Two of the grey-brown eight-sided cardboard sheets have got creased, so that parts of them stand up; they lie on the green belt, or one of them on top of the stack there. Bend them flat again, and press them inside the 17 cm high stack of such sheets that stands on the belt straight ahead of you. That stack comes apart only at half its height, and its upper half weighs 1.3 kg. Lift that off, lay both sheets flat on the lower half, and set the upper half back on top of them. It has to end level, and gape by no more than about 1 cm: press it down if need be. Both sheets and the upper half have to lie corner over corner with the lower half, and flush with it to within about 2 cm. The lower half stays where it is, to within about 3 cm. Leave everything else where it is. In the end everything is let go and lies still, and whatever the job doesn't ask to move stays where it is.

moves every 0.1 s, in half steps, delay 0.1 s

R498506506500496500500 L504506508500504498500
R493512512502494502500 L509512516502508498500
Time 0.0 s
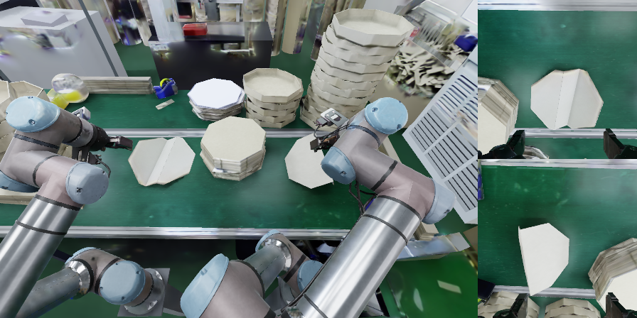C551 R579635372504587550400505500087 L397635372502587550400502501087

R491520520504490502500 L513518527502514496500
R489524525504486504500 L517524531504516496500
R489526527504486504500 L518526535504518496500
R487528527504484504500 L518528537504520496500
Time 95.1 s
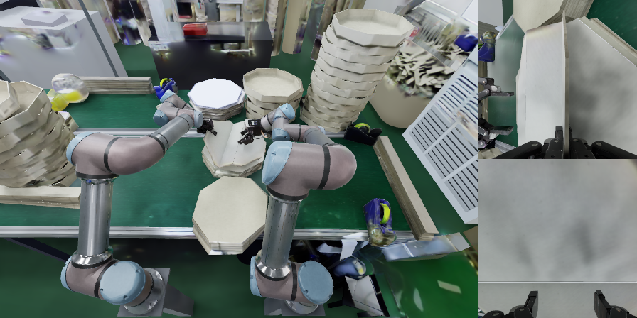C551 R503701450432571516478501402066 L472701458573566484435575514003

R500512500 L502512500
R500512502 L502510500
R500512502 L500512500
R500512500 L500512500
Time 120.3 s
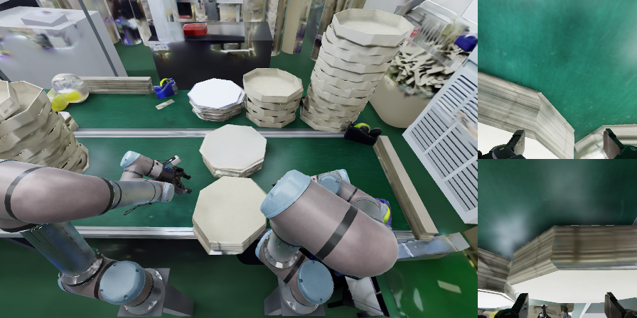C551 R539711369417555510488500401085 L445720386571570505480513597087

R516522461 L490514453509518488500
R518522461 L490514453509518488500
R514518467 L492510462506514490500
R514522469 L492512462506514490500
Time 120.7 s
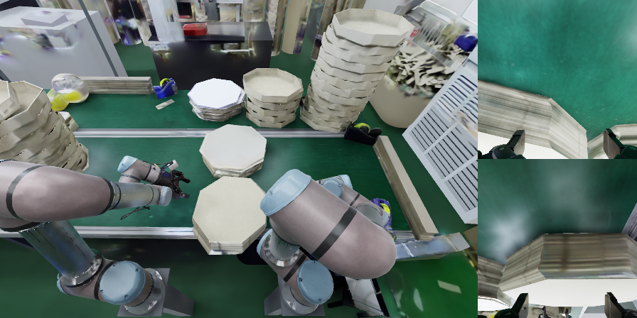C551 R541714364417555510488500401085 L444721380574567502488511599087

R511524471 L494512462506512490500
R511528471 L492512460506514490500
R513532471 L492512460506514490500
R511532473 L492512462506514490500
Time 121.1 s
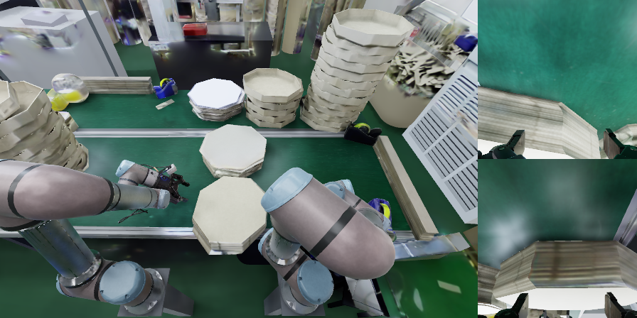C551 R543716360417555510488500401085 L444723376577564499494509599087

R511530473 L492512462506514492500
R511528475 L494510466506512492500
R509524478 L493508470506510492500
R509522480 L495508472504510494500
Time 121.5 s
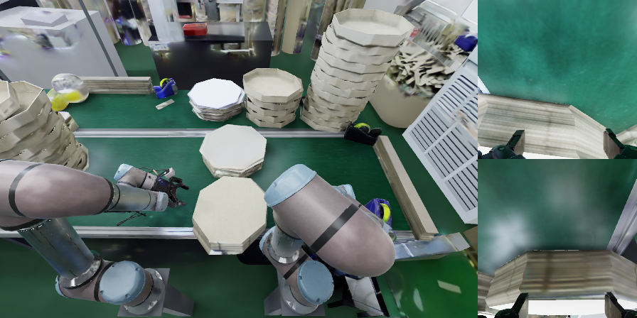C551 R544720357417555510488500401085 L443724372579561497500506600087

R507520482 L495508474504508494500
R507518484 L495508476504508494500
R507518486 L495506478504508494500
R507516488 L495506480504506496500
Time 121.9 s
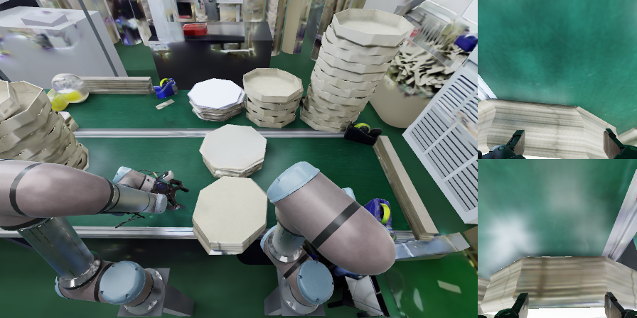C551 R545722355417555510488500401085 L442725369581559495504504600087

R505516488 L497504482502506496500
R504514490 L497504484502506496500
R504512490 L497504486502504496500
R504510490 L497504486
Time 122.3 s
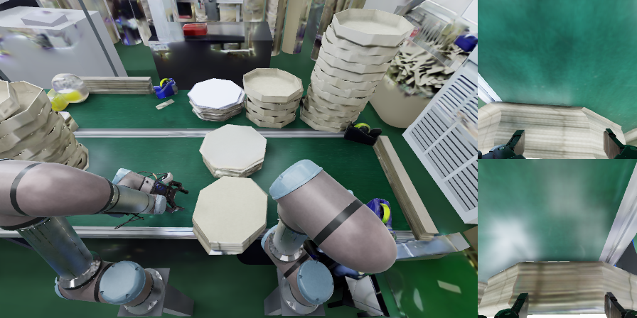C551 R546724353417555510488500401085 L442726367581558493506503600087

R504510492 L497504488502504498500
R502508492 L497504488
R502508494 L498502490502504498500
R502508494 L498502490
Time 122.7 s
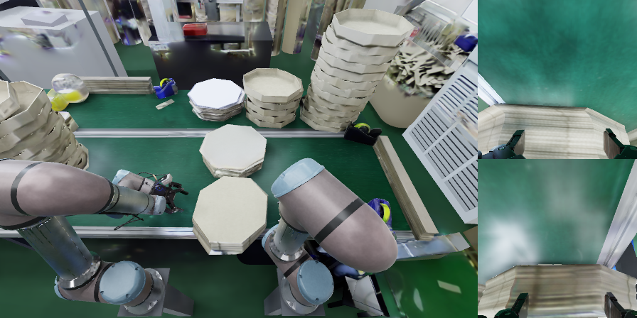C551 R546725352417555510488500401085 L442726365582557492508502600087

R502508494 L498502490
R502506494 L498502490502502498500
R502506494 L498502490
R502506494 L498502490502504498500
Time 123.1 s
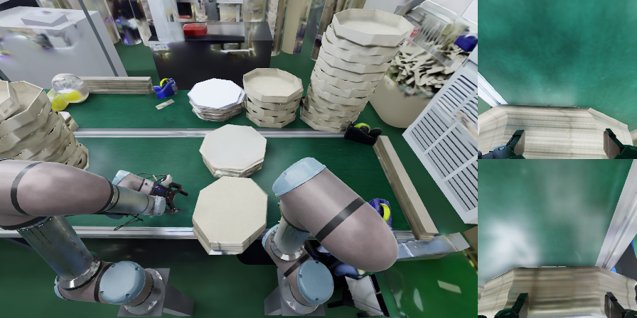C551 R546726352417555510488500401085 L442727364582556492509501600087

R502506496 L496502492
R502506496 L496502492
R502506496 L496502492
R502508494 L498502492500502498500
